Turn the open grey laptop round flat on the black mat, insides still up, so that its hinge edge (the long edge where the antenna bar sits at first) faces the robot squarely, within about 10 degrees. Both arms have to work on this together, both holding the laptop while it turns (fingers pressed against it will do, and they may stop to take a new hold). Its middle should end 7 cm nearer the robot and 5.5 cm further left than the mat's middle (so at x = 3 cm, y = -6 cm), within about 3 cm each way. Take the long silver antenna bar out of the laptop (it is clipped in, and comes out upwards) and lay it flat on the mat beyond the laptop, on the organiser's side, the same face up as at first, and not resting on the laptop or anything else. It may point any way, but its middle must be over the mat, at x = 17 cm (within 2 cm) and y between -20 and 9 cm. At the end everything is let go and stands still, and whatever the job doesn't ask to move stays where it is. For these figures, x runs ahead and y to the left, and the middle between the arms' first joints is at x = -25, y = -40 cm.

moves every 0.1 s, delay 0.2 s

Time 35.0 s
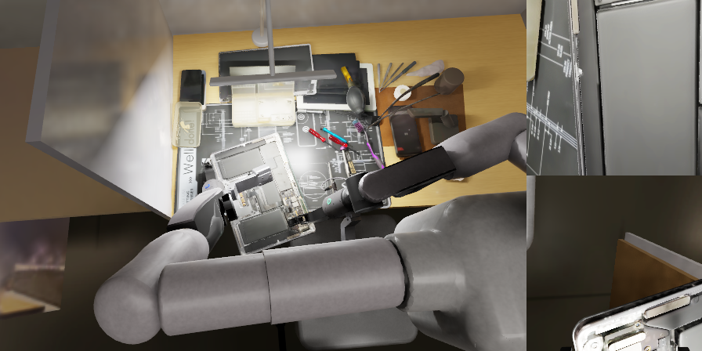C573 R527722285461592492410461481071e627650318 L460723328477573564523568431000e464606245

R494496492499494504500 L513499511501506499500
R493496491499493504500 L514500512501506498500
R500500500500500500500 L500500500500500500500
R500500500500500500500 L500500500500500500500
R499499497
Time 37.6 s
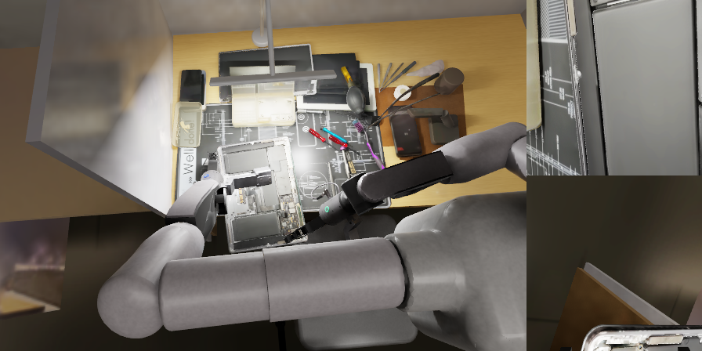C573 R522720275455586477423449461071e628655314 L464723336491572569505569428000e464609246

R493496494498497504500e502510492 L517500509501507498500
R492496495498499504500 L517500509501506498500
R493496497498500504500 L515500508501506498500
R493496496498499504500 L516500508501506497500
R494497497499499503500 L515500508501506497500
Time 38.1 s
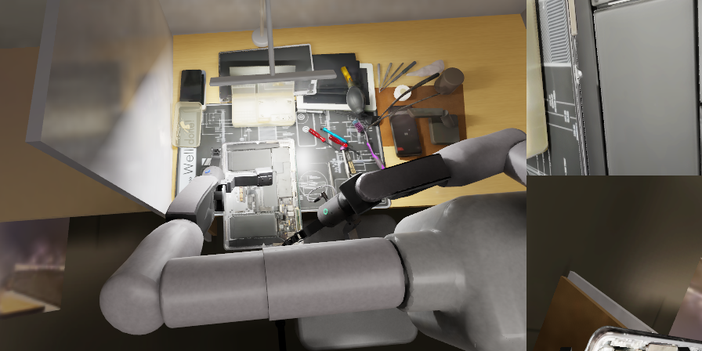C573 R520720272452583473427445459071e628658312 L467723339497572570499570428000e464610247

R493497497499499503500e501507494 L516500508501506498500
R493497497499498504500e501508492 L517500507501506498500
R492496496497499504500 L517500507501506498500
R500500500500500500500 L500500500500500500500
R500500500500500500500 L500500500500500500500
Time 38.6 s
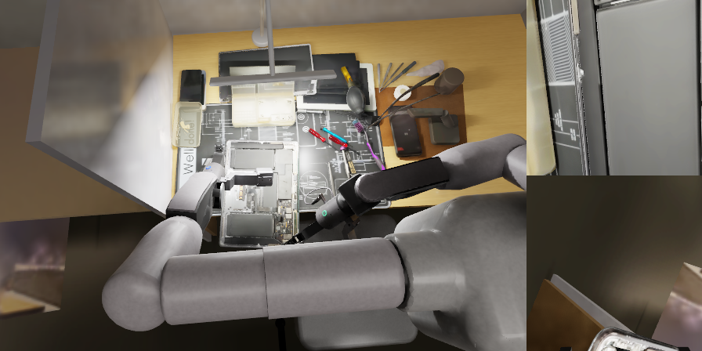C573 R518720270449581469431441458071e629659310 L470723342502571570494570429000e464611247

hold
hold
hold
hold
R501501500 L500500498500499498500
